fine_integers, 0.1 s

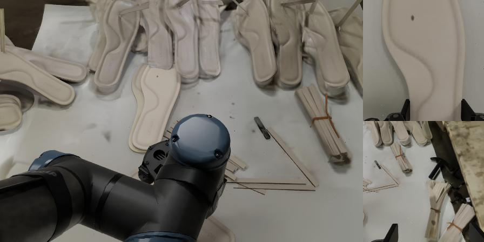R 372 -317 416, 47 -1 -88, -3 -100 0, 88. L 448 46 23, 6 2 -100, 86 -50 4, 63. Camera 150 0 765, 57 13 -81, 21 -98 0
37240,-31745,41647,30428,-480,7619,8759,44794,4604,2338,27081,15630,1040,6265

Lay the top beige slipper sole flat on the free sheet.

37241,-31744,41650,30429,-480,7620,8760,44616,4454,688,27052,15730,1013,8013
